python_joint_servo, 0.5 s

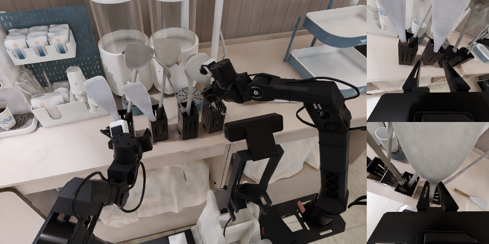R joints 43 113 -96 20 -28 4, 411 -61 210, 83 14 -54, 30 -93 22, 21. L joints -26 80 -18 -47 8 -23, 313 202 167, 92 -29 -28, -19 -92 33, 50. Camera -203 197 769, 65 -18 -74, -26 -96 0
right.servo_j([0.750, 1.972, -1.672, 0.354, -0.492, 0.071])
right.gripper.move(0.021)
left.servo_j([-0.453, 1.399, -0.321, -0.820, 0.145, -0.408])
left.gripper.move(0.050)

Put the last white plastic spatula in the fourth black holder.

right.servo_j([0.753, 1.993, -1.657, 0.355, -0.497, 0.068])
right.gripper.move(0.000)
left.servo_j([-0.441, 1.362, -0.303, -0.804, 0.134, -0.405])
